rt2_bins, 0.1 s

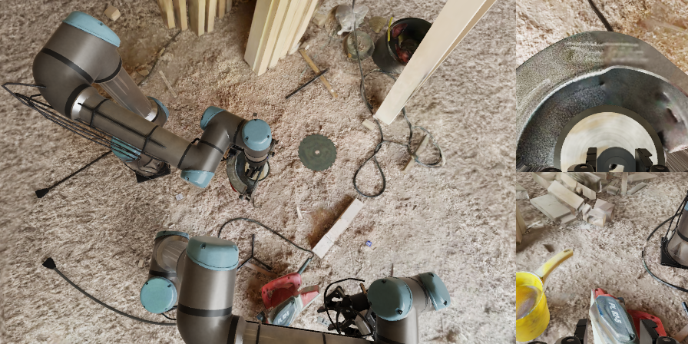R 489 -471 333, -69 -17 -70, -23 97 0, 48. L 442 49 227, -1 0 -100, 66 75 -1, 35. Camera 370 -195 1172, 7 22 -97, 95 -30 0

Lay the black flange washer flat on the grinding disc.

0 128 128 128 128 128 128 116 128 128 128 128 128 128 182
